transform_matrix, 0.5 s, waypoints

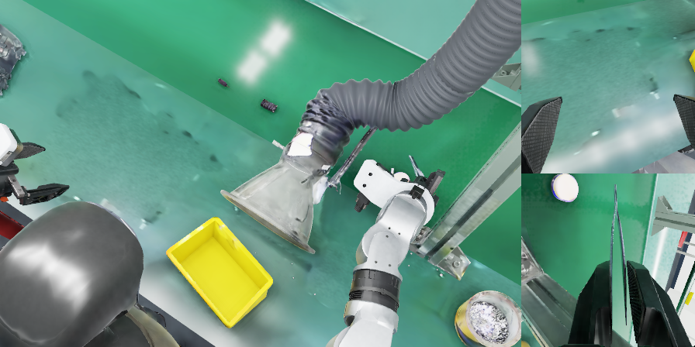R 467 -219 143, 76 -1 -65, 65 1 76, 10. L 163 278 164, 75 -32 -58, -35 -93 7, 82. Camera 14 -213 964, 36 24 -90, 55 -83 0
right matrix: 0.006 0.653 0.757 0.467 1.000 0.006 -0.013 -0.219 -0.013 0.757 -0.653 0.143; gripper: 0.010
left matrix: 0.565 -0.348 0.748 0.163 -0.150 -0.935 -0.322 0.278 0.811 0.069 -0.581 0.164; gripper: 0.082

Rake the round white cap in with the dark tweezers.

right matrix: 0.018 0.654 0.756 0.475 1.000 -0.002 -0.022 -0.219 -0.013 0.756 -0.654 0.132; gripper: 0.000
